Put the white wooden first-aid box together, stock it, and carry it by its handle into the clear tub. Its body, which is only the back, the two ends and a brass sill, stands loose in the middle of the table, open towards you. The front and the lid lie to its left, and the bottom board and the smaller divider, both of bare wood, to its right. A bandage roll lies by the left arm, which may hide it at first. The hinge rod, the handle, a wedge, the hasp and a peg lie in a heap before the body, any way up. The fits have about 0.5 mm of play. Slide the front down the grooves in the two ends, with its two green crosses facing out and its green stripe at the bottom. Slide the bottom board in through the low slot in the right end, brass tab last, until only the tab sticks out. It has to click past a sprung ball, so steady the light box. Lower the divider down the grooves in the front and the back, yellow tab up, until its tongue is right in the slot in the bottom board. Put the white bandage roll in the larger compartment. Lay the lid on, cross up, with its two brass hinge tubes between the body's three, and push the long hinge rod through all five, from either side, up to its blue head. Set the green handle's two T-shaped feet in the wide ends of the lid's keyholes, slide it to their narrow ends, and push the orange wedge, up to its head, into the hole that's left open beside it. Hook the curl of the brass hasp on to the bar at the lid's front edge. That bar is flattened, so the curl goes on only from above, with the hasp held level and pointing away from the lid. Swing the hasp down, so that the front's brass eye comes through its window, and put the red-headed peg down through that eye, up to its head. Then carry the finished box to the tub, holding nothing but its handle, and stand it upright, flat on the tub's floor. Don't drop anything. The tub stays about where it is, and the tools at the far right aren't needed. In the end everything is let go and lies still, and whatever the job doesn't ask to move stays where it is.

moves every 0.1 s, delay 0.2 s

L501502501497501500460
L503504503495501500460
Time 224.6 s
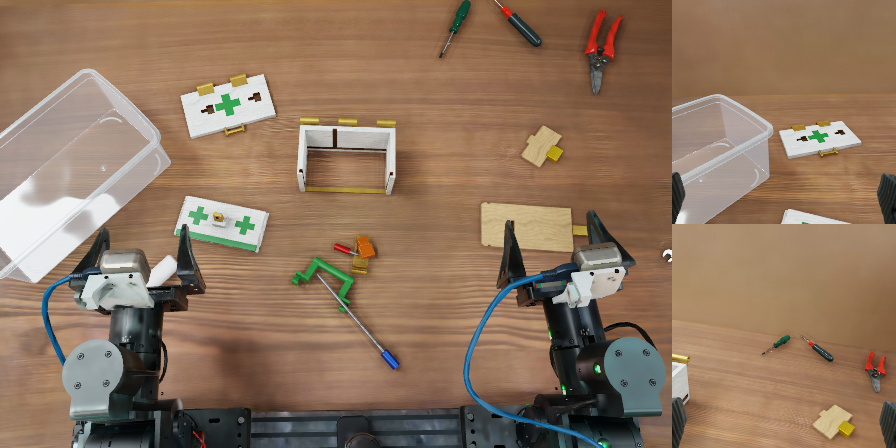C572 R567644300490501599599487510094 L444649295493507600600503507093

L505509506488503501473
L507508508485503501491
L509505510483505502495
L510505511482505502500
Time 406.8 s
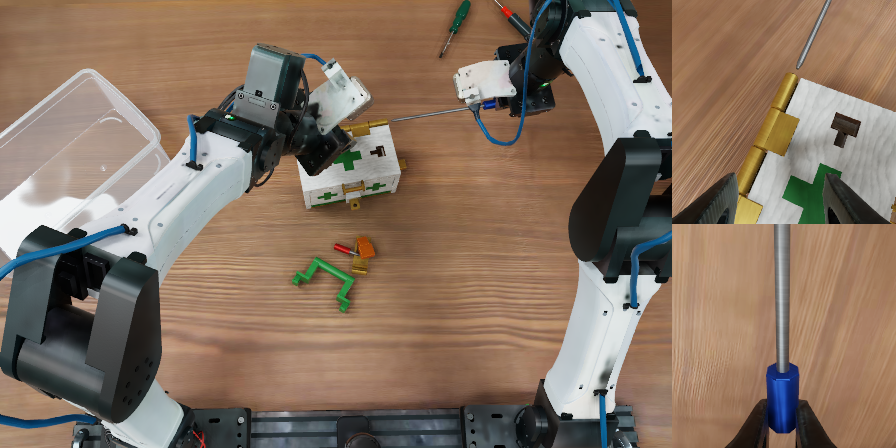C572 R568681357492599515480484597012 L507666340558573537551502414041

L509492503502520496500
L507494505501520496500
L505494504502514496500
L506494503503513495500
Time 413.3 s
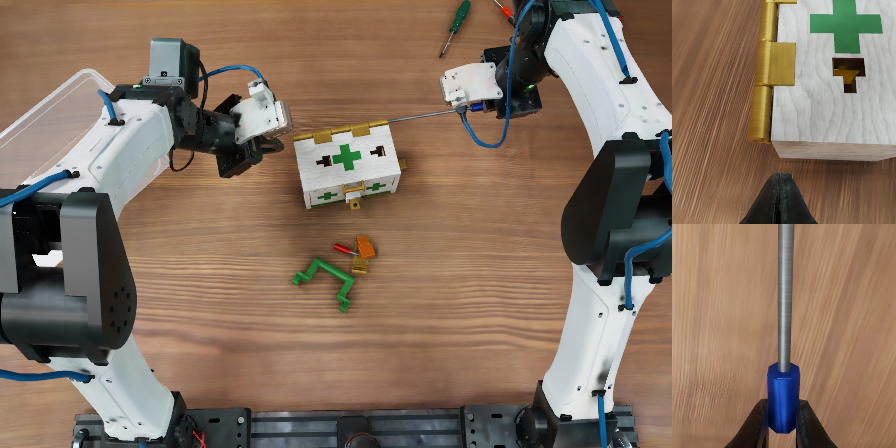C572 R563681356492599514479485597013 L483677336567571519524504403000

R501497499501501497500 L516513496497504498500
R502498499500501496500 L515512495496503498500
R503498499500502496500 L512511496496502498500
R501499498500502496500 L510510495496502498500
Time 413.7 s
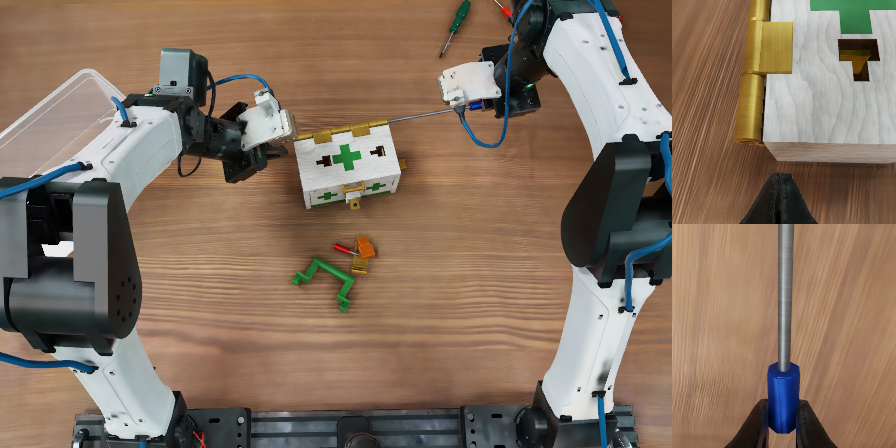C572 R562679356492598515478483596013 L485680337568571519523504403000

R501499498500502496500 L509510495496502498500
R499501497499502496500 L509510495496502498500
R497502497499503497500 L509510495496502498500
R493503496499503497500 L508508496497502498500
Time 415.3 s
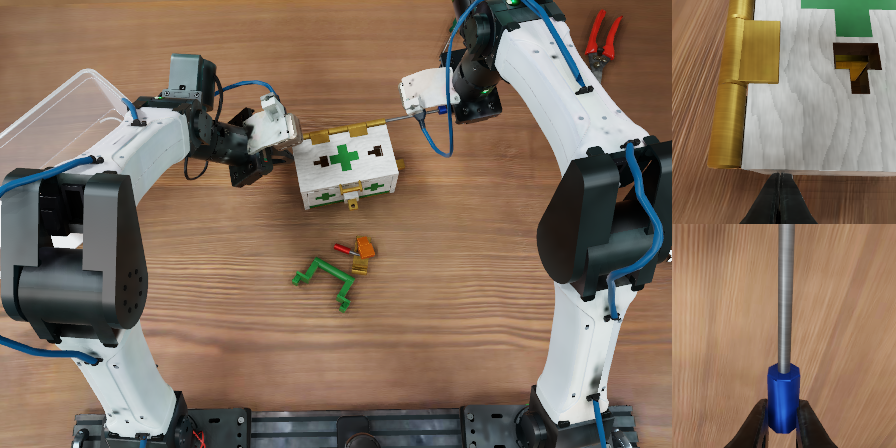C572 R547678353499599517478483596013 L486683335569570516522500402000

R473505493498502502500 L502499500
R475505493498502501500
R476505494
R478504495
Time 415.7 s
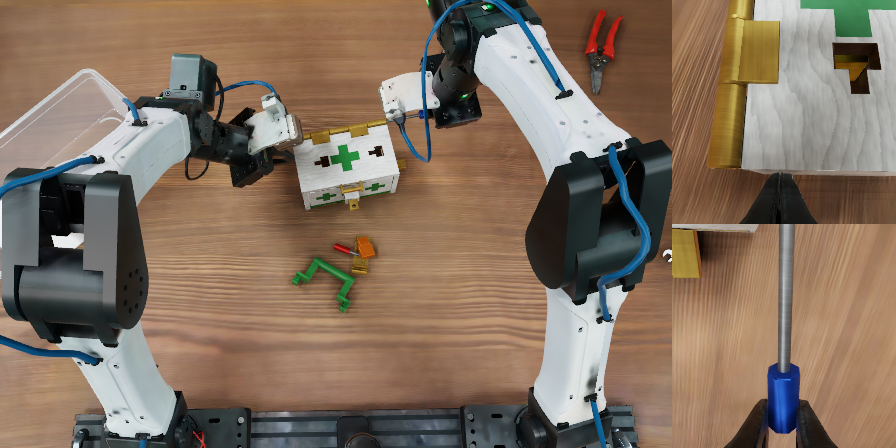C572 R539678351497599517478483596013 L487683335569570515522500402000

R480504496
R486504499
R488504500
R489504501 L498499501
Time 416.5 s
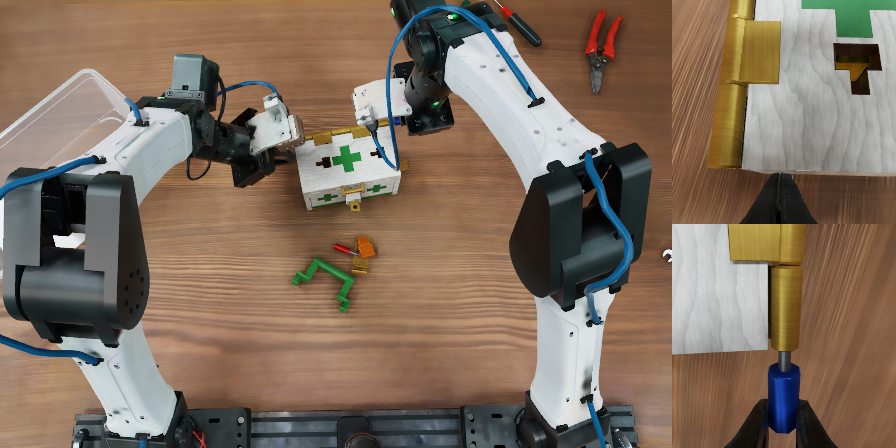C572 R531678348495599516478483596013 L487682335570570515521500402000

R489505502
R491505503
R492506503
R493507504
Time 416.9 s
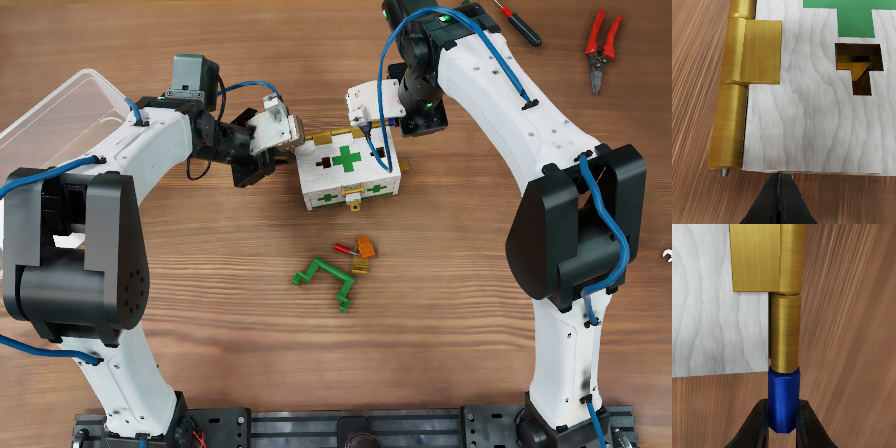C572 R529677347496599517479483596013 L487682335570570515521500402000

R493507504
R493507504
R493508504
R493508504
R494508504
R494509502
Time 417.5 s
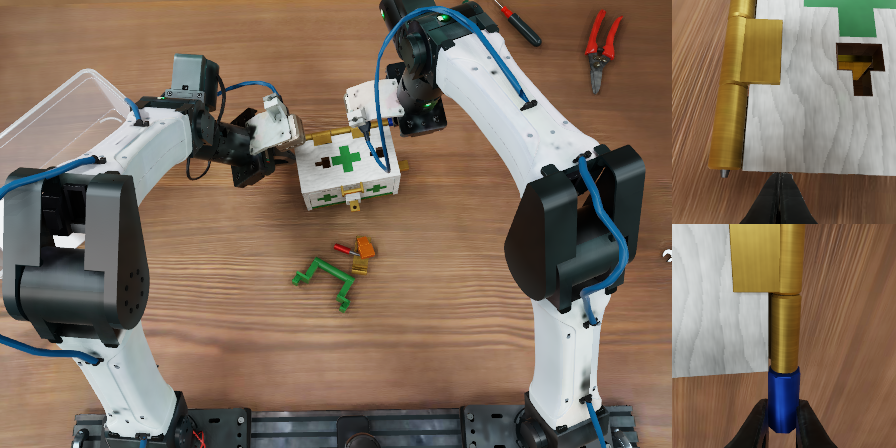C572 R529677347497599517479483596013 L487683335569570515521500402000

R496509500
R496507499
R496506498
R496504498
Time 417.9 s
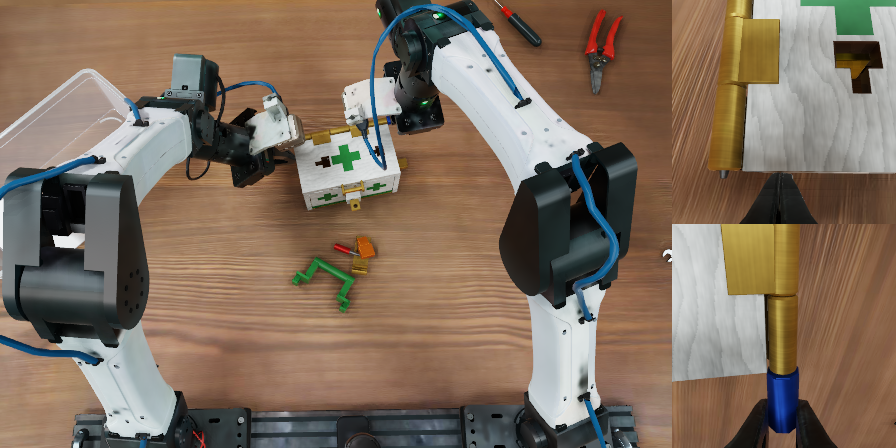C572 R528678349498599517479483596013 L487683335569571515522500402000

R496502498
R496501498
R497501498
R497501498
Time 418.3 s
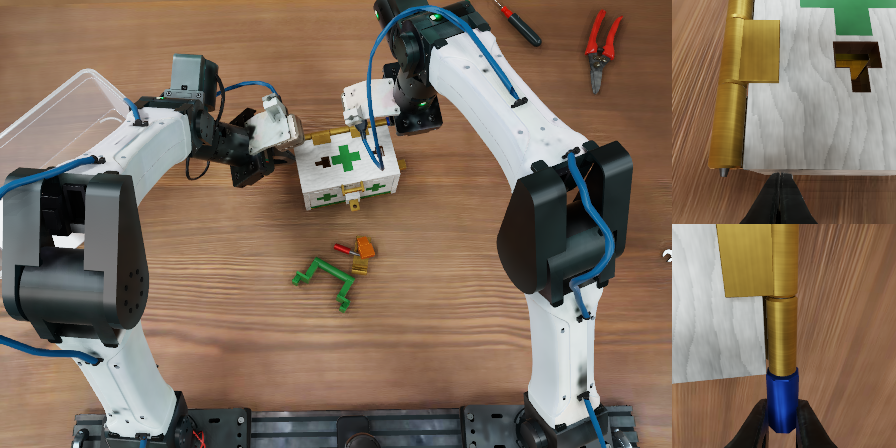C572 R528679349498599516480484597013 L487683335569571515522500402000

R497501498
R497501498
R497501498
R497501498
R497501498
R498501498
R498501498
R498501498
R498501498
R499501499
R500500500500500500500
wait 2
R500500500500500500520
R500500500500500500520
R507500502501501498511
R515500505501503497500
R514500505501503497500
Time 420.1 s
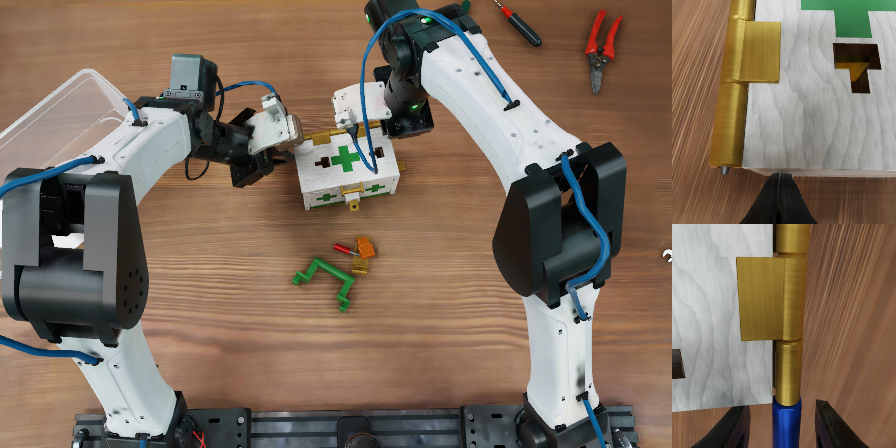C572 R524679347495599515478484596031 L487683335569570515522500402000

R514500505501503497500
R512498504501502497500 L496497500
R512495503501502497500 L492495500
R512489503501502497500 L487492499
R511482502501502497500 L482489498
R511476504502502497500 L484482497501498502500
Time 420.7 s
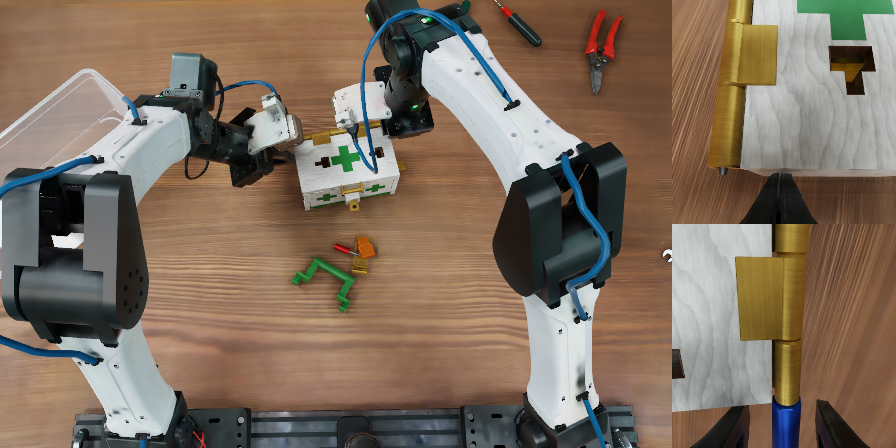C572 R524679347495599514478485596031 L487682335570570514520499402000

R509471508505502498500 L487476498501497504500
R511475508505503498500 L493468496500495506500
R514479506504505498500 L494464494498493508500
R515479505504505498500 L494468494497492509500
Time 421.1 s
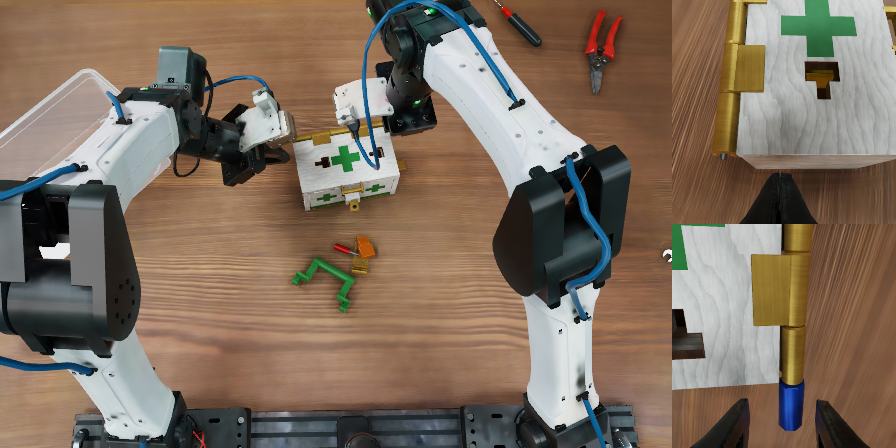C572 R525675346495599513478486597031 L485673333571569514520499402000

R520479500504509499500 L498471489494489512500
R524479494504513500500 L500475484491486515500
R524479492504513500500 L498484487491487514500
R526477489505517501500 L498490487491484516540
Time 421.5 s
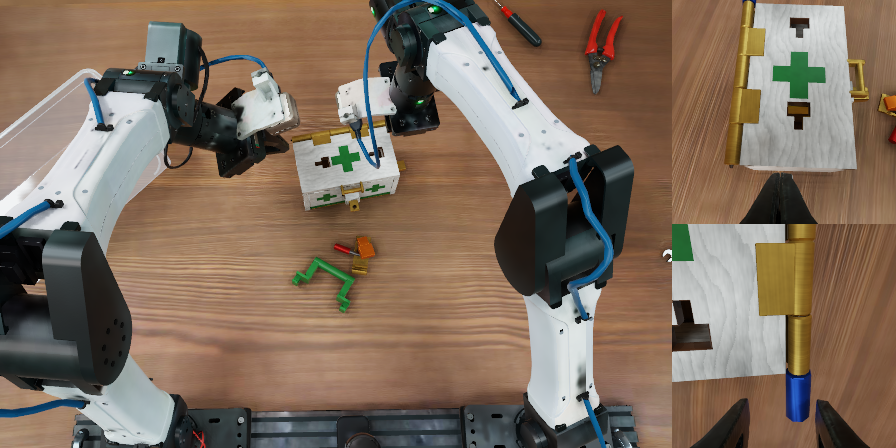C572 R527675343496599510484489598031 L487660328565574514525496403000

R530479483505521502500 L497498483488481518540
R535480477503525502500 L500505477486478521540
R537479476503527502500 L500507477487477522540
R536480476503528502500 L497514478487475523540
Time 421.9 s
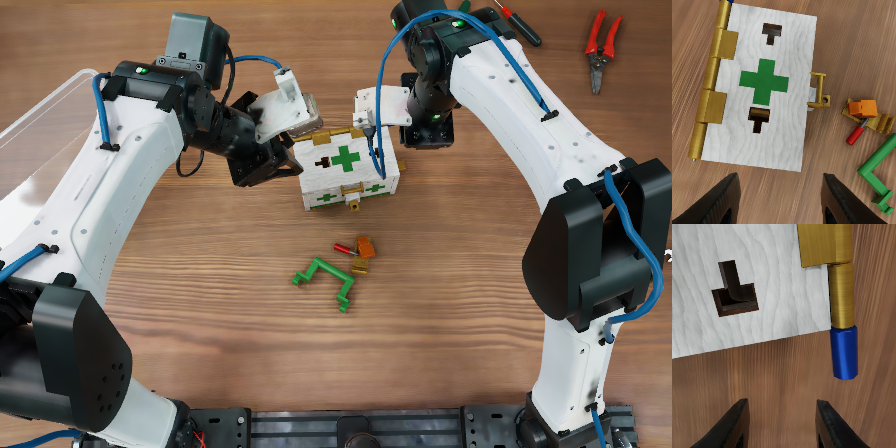C572 R534673337495599511501489599031 L492655321554583512535491407049

R535482475503528503500 L495520478487475524523
R535484475503528503500 L495526478487474524508
R535484475503529503500 L495529476487474524500
R534485475503528502500 L494534476487474525500
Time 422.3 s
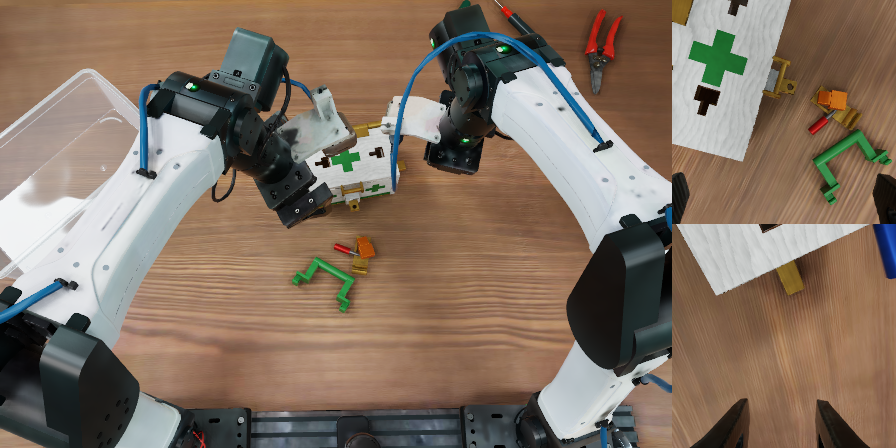C572 R542671328494599511527491596031 L497657312537592508551487415090

R534486475503528502500 L493539474487474526500
R534486475502528502500 L493546474486474526500
R534487475502528502500 L493551474486475527500
R534488474502528502500 L491553474486476527500
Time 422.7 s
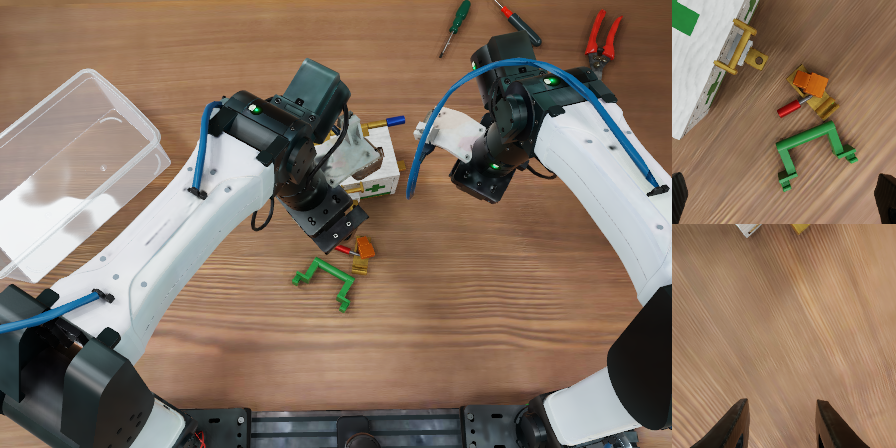C572 R551669318493599511552494585031 L502663303521598502567487427091

R534489472502528502500 L491553474487477526500
R525490482502520500500 L487540483492482521500
R524490483501519500500 L484533488495485518500
R524493481500518500500 L482527492496488516500
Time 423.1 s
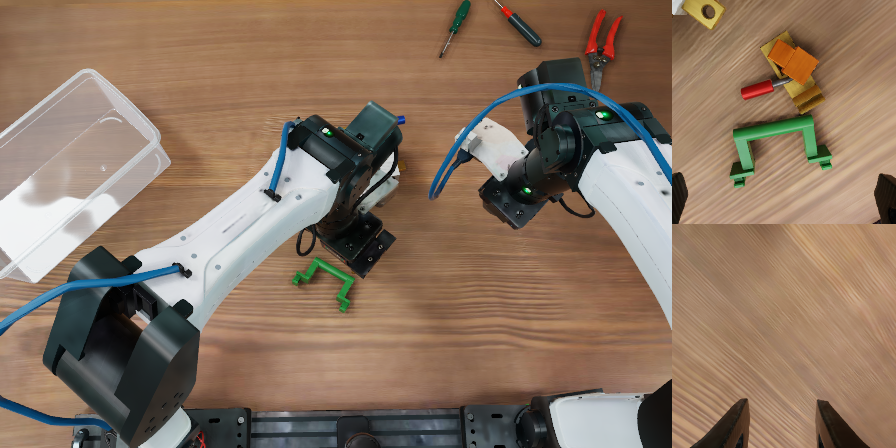C572 R559666311492599513573497569032 L507675295506599490580489441091

R525493480500518500500 L482527492496491516500
R522492482501516499500 L481524493497494514500
R520493484501514499500 L481519496498496512500
R519494485500512499500 L480517497499497512500
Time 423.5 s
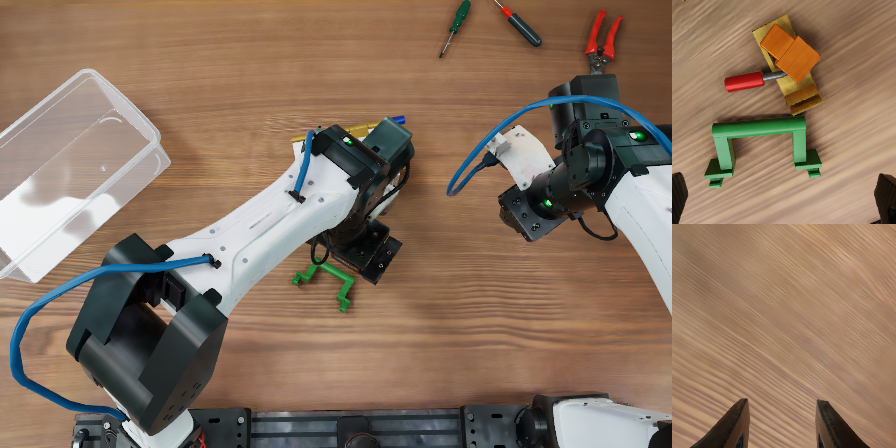C572 R564666306491599514583500556032 L507678293502599487585491447091

R517494487500510498500 L480517497499497512500
R515495489501509498500 L480517497499497511500
R514495490501507497500 L480517497499498511500
R514495490501507497500 L483514498499498510500
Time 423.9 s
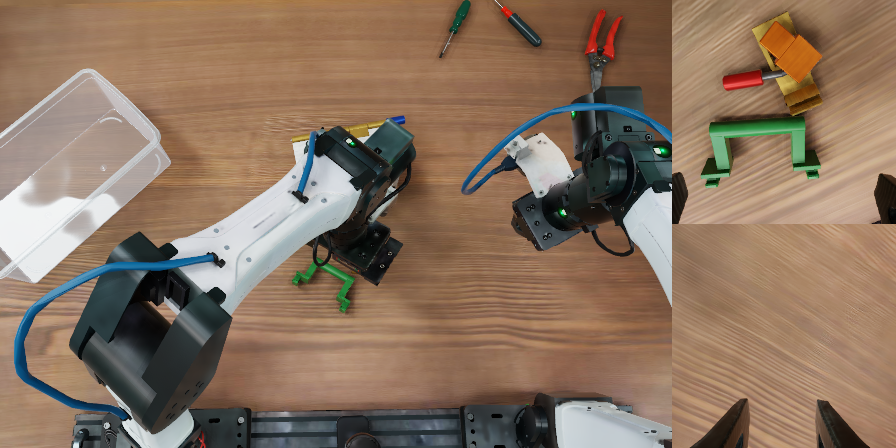C572 R567665303490598514588502548032 L506678293501599487585493449091

R514495490500507497500 L488509501500499507500
R515496489500507497500 L493504502501499504500
R513496491500506497500 L496501501
R511496493500504497500
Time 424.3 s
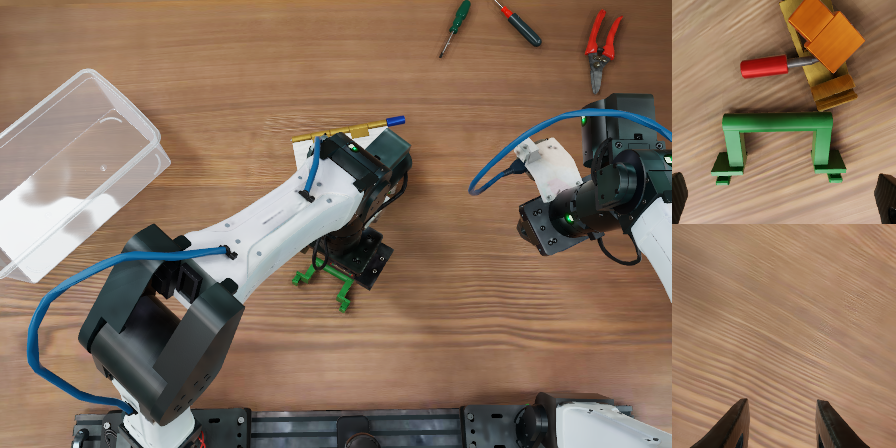C572 R569665302490598515590503543032 L502682293493599486586499450091

R509496495501503497500
R509496495501502496500
R509496495501502496500
R510496495500502496500
